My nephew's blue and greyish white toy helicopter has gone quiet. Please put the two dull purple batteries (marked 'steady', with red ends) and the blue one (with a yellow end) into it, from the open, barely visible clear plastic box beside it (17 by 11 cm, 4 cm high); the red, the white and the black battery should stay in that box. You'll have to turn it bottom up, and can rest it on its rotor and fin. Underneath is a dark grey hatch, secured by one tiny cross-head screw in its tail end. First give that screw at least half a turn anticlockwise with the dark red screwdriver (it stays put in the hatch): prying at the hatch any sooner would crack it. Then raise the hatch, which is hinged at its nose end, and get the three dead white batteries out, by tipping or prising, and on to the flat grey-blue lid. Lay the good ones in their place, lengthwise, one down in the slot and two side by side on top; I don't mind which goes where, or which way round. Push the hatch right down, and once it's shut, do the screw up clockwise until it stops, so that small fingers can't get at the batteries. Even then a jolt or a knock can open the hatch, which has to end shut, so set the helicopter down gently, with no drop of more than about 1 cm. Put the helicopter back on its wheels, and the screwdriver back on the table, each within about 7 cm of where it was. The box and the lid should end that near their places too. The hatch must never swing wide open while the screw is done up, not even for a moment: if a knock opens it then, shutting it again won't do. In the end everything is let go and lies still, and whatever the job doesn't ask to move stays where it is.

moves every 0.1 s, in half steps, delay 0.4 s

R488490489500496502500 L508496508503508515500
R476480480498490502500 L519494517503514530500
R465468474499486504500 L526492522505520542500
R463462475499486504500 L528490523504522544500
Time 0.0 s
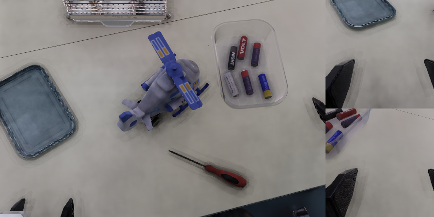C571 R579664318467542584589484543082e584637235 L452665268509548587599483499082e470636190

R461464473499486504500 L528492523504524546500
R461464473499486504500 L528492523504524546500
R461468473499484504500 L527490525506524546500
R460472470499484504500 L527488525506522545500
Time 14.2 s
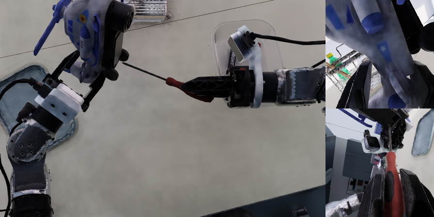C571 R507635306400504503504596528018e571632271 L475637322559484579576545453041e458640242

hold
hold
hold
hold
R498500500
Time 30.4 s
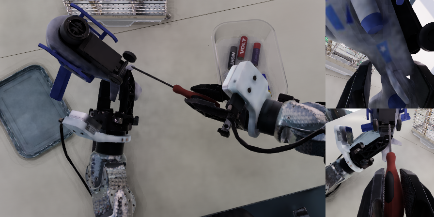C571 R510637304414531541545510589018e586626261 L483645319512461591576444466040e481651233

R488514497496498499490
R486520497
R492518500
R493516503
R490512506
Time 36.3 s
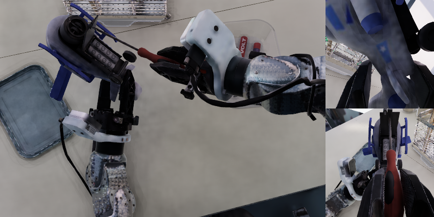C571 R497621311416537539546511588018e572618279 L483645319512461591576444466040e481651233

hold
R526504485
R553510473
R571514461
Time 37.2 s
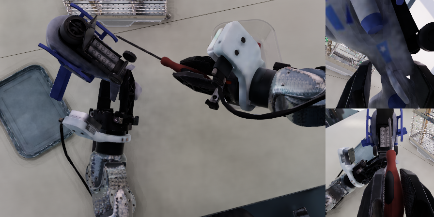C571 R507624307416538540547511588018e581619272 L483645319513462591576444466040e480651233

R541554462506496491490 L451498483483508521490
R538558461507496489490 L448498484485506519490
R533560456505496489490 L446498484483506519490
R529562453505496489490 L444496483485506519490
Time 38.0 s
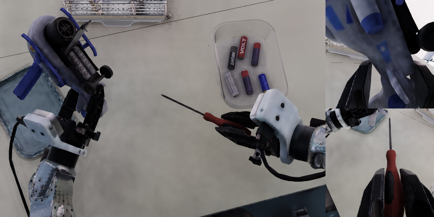C571 R523643293419544538546508589018e593622248 L470647313532487594585461465040e463647225

R504590454496496489490 L438496486484506523490
R502582455495496493490 L443494489485504521490
R501574461495496495490 L437496490484504525490
R499566469495496497490 L431498488483506529490
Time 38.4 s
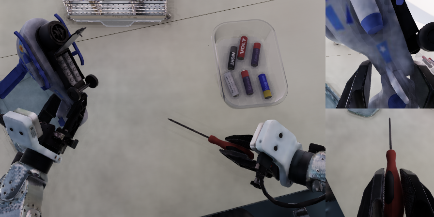C571 R525654287421547539545503589018e593625239 L463648310539501592588469463040e455643224

R498562473495496497490 L422502490480506534490
R497558477494496499490 L424506491477508536490
R497540477494496499490 L426508491477508536490
R497524477494496499490 L426510491477506536490
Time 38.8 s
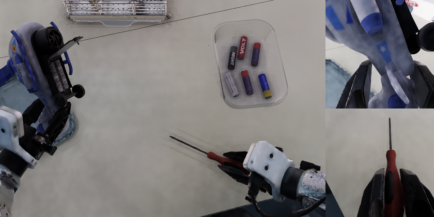C571 R526666284422549540545500589018e591628234 L456650307545518588589478460040e449637224

R497512477494496499490 L426512491477506536490
R497510477492498500490 L428512492477506536490
R497510477492498500490 L426510493479506538490
R497510477492498500490 L426510491479506538490
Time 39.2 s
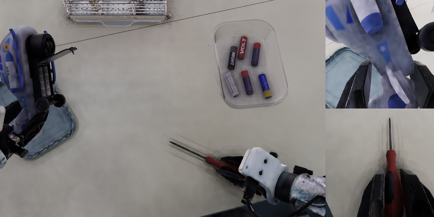C571 R526673284423549540545499589018e589631234 L447652306546539579588491453040e443629228

R496508481 L434512493485500540490
R496504489 L442514493491494541490
R497502493 L451506497501488539490
R499502496 L456498502508486537490
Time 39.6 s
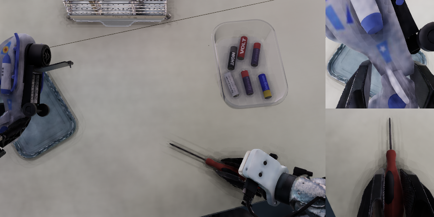C571 R526673282423550539545500589018e589631234 L438656305542560568584502446040e441624233

L455492506511486533490
L451484509513486532490
L446480510512484529490
L445480508512484529490
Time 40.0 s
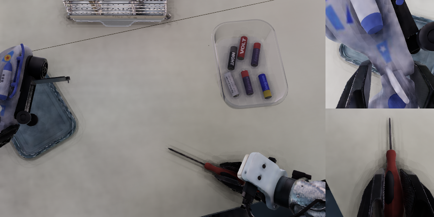C571 R525674281422550537544502590018e589631233 L433662303529573562581516444040e441622234

L443478507512484529490
L441476505510486529490
L441472505510486529490
L446472504510486529490
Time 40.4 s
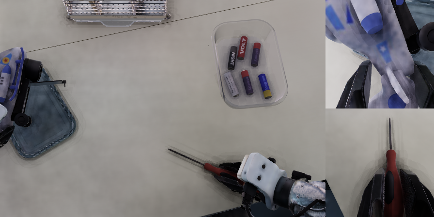C571 R525674281422550537544502590018e589631233 L429663303515574565579531447040e440623232

L454470504511486523490
L454472502509486525490
L454470502510484527490
L455470500510486527490
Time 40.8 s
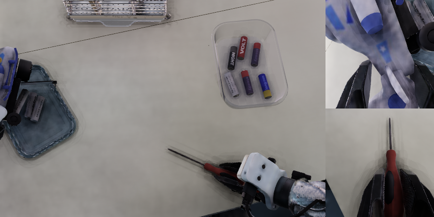C571 R525674281422550537544502590018e589631233 L424663304502574567575543451040e440623231

L459466499510484535490
L461462499513482542490
L466464498511484533490
L467468499510488521490
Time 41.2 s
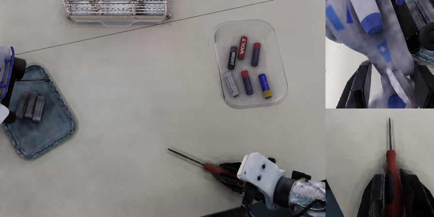C571 R525674281422550537544502590018e589631233 L421662304491572569571553454040e440623230

L469472499508490510490
L467474499506490508490
L467474499506490508490
L469474499506490508490
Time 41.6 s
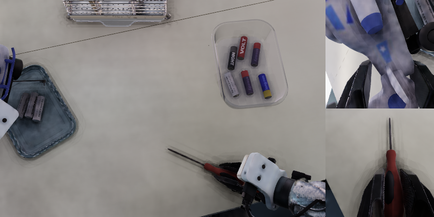C571 R525674281422550537544502590018e589631233 L420661304477567570563565458040e440623229

L475476500507492506490
L484486500503496503490
L492492500
L496498501
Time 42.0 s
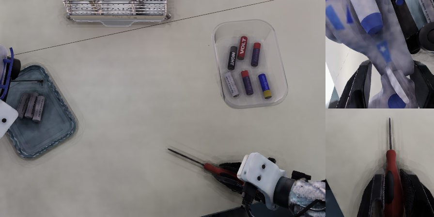C571 R525674281422550537544502590018e589631233 L419660304475566570562567459040e440623229

hold
hold
hold
hold
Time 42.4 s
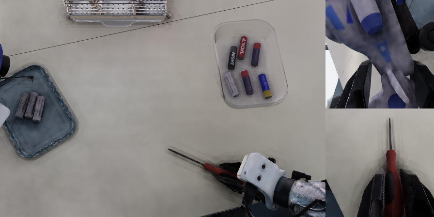C571 R525674281422550537544502590018e589631233 L416658304471564571562569462040e440623228

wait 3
R500500500500500500519 L508490500498504483490
R500500500500500500519 L516480500497506469490
R502500500500500500516 L524470501498508456490
L528468502501508453490
R503470503 L533474501504506456490
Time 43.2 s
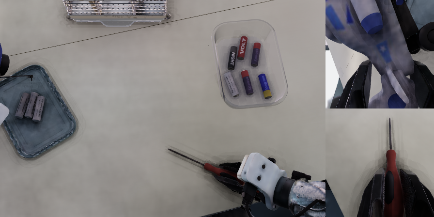C571 R525674281422550537544502590019e589631233 L416658304472565571562568462040e440622229

R503440503 L535478500510504457490
R497430503 L531482501510502467490
R494424527503512503500 L536486502514498466490
R503430548498526498500 L547490502517496461490
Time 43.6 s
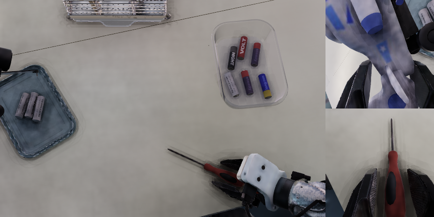C571 R525674280422551537544502590035e590630233 L420653304491570571574552458040e439620229

R512440562493538494500 L557490503520496455490
R516454565492542492500 L556484505524496456490
R520466566490544491500 L556482507524494456490
R522470565488542491500 L556482507524494456490
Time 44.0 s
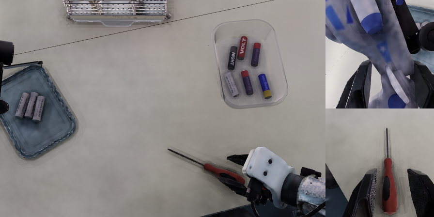C571 R527665282426554540548502588035e592627235 L425651304504566575583539460040e439621228

R523474563486544491500 L556482507524494456490
R526478564486546491500 L558482505524496456490
R525480563485546493500e477492573 L560484506524496456490
R526480565485546493500e482480570 L560484508524496456490
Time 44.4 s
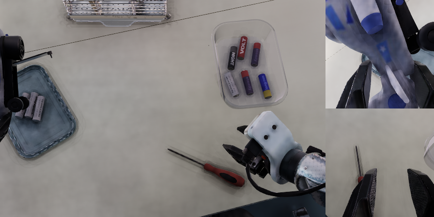C571 R530657294441560554569502573035e590630243 L434650305516554582592522468040e441626225

R522488567485546493500 L562486508524496456490
R520492566485548494500 L564486508524498456490
R524500567487548493500 L566486509524498456490
R523504569487548493500 L566486509524498456490
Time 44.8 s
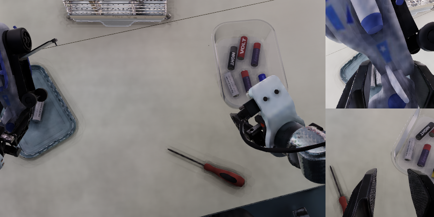C571 R534654305461567563585500552035e584632256 L442648306523538590596503474040e446633222

R525512571487548493495 L570488510524498456490
R525516571489550493495 L571488512526498459490
R527522572490550491494 L575490513526498459490
R528522576492552490500 L579492514526500459490e559528503
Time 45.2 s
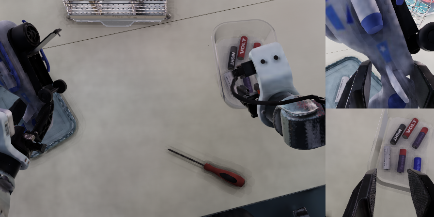C571 R538653316483574564596497529035e580629266 L451647308526519595596482477040e453641222

R530522577492552490495 L577494514524500458490e560524506
R529522572492550490500 L577494514524500458490
R521510552497534493500e448484529 L560494508517502469490
R514500530501518496500e468494513 L556494505516502473490
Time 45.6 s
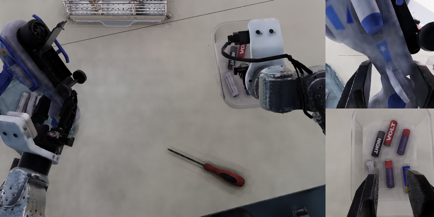C571 R541658327504581559600493503029e572628274 L461646311524500597590463478040e463648223

R506486518506508501500 L558492505516504475490
R500480516508504502500 L564492506517504471490
R494480515507502504500 L549492503512506482490
R493480515507502504500 L542488504514506485490
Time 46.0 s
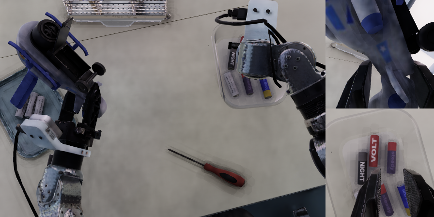C571 R545664336523583550597485481025e562626280 L469646313518485597582448477040e473651224

R493480515507502506500 L544486504514506485490
R493482513505502503500 L546486504512506482490
R494488509 L547486502511506486490
R497494503 L545486502511506486490
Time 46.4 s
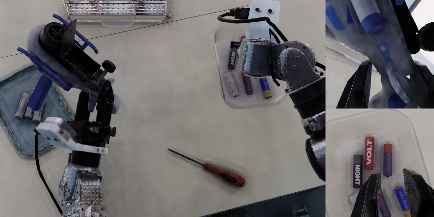C571 R546664336524583550597484479025e561626280 L474646314514477596576440475040e479652226

L545486502511506486490
Re494504499 L539486501510508490490e511500505
L541484501510508490490
L537484500510508492490
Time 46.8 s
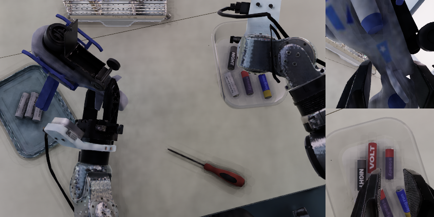C571 R545662338524582552597486478025e561626280 L477647315510473596572436474040e482652227

R504500499 L531482499508508492490
L529482498507508495490
L531482499507510495490
L529484498507508495490
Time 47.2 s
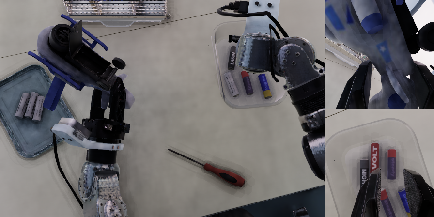C571 R545662338523582552597487478025e560626280 L479647316509470595570434473040e484652228

L531484499507508495490
L523486497505506495490
L513490497503504497490
L507496497
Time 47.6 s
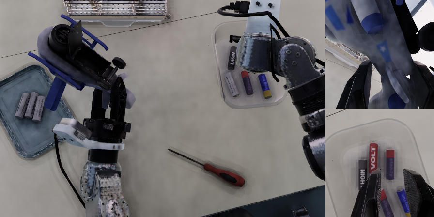C571 R545662338523582552597486478025e560626280 L480647316509469595569434472040e484652228

L504502499
L502504500
hold
hold
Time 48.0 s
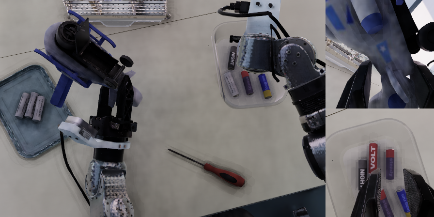C571 R545662338523582552597486478025e560626280 L482644316511466593568434468040e485652228

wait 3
R504518501
R508534502
R508532502
R508530502
R506528501
R506524501
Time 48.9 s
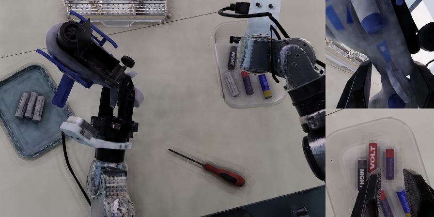C571 R545663338523582552597486478025e560627280 L483645316511467594567433468040e485652228

R506522501
R505520503
R506518501
R506518501
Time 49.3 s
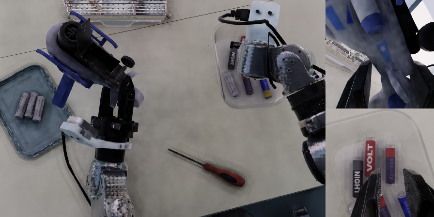C571 R546668338523582552597486478025e561628279 L483645316511467594567433468040e485652228

R504518501
R504520501
R504514501
R504508501
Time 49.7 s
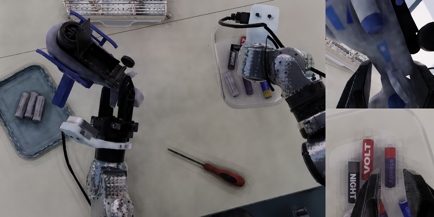C571 R547671339523582552597486478025e560628279 L483645316511467594567433468040e485652228

R504504499
R502504498
R502504498
R502504498
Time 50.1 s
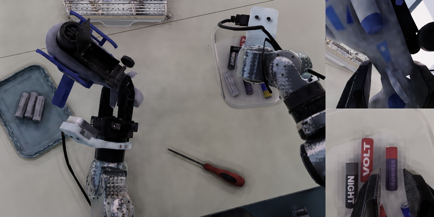C571 R547673339523582552597487478025e560628279 L483645316511467594567433468040e485652228

R502504498
R502504498
R503504497
R503504497
R503504497
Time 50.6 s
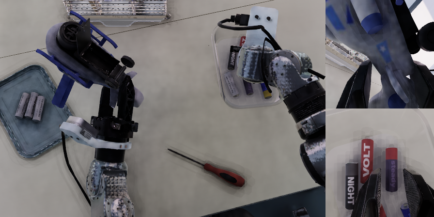C571 R547673339523582552597487478025e560628279 L483645316511467594567433468040e485652228

R502504498
R500504498
R503504497500502500475
R503502497500502500475
R502502498500502500487
R502502498498500500487
R500502498498500502487
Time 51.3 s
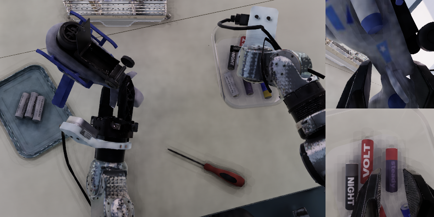C571 R547673339523582553597487478019e560628279 L483645316511467594567433468040e485652228

hold
hold
hold
hold
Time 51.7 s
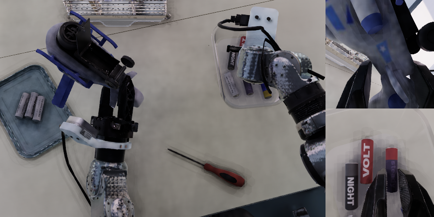C571 R547673339523582553597487478013e560628279 L483645316511467594567433468040e485652228

R497470495
R490440491
R472410489505492503490
R452390495510486509490
R435394495513472513490
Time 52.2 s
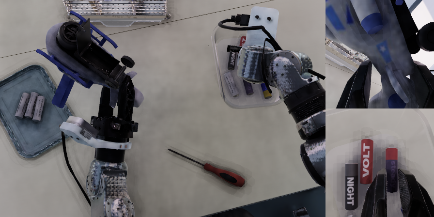C571 R548673339524582552596486478013e560628279 L483645316511467594567433468040e485652228

R426406493514462518490
R420418490516456520490
R420422490516456520490e486494507
R419426488516454520490e484492509
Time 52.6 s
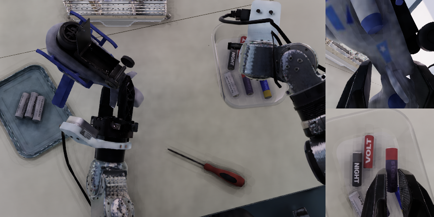C571 R545662335522583551597485482013e561628279 L483645316511467594567433468040e485652228

R421428488516454518490
R424430485516456518490
R418432481514454520490
R415436478514454520490
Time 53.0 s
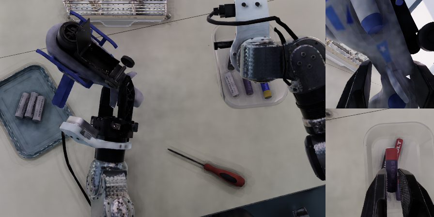C571 R533651333502581558600494505013e561626280 L483645316511467594567433468040e485652228

R415438478514454520490
R423444478512458517490
R416448473512456517490
R439464480509470512490e504476511
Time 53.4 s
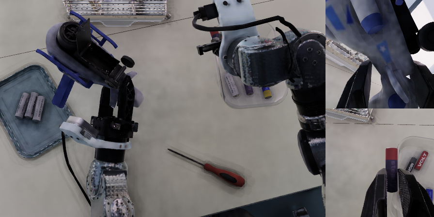C571 R521643329479576561595502531013e558625282 L483645316511467594567433468040e485652228

R441466480509470512490e508476510
R431464478511466513490
R432466476509470514490
R437468479512472511490
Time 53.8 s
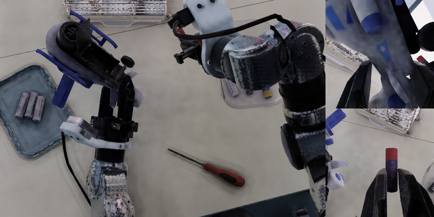C571 R508636325457571556584508554013e553623283 L483645316511467594567433468040e485652228

R430466476513468513490e496476509
R437468479511472513490e502474511
R443470481512474511490
R439472478509474512490
